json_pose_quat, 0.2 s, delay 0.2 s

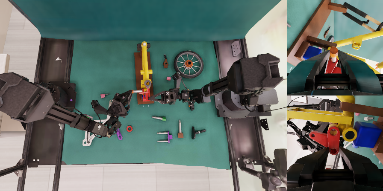R -11 -20 108, -7 100 0, 15 1 -99, 19. L 15 77 118, 86 -44 -27, 31 2 95, 15. Camera -150 25 793, 22 -2 -97, 0 -100 2
{"right": {"position": [-0.011, -0.020, 0.108], "rotation": [0.708, -0.701, -0.078, -0.031], "gripper": 0.019}, "left": {"position": [0.015, 0.077, 0.118], "rotation": [0.537, 0.645, 0.468, 0.275], "gripper": 0.015}}

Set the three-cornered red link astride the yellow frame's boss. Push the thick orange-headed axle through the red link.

{"right": {"rotation": [0.708, -0.702, -0.078, -0.030], "gripper": 0.000}, "left": {"position": [0.016, 0.068, 0.118], "rotation": [0.538, 0.645, 0.468, 0.275], "gripper": 0.000}}
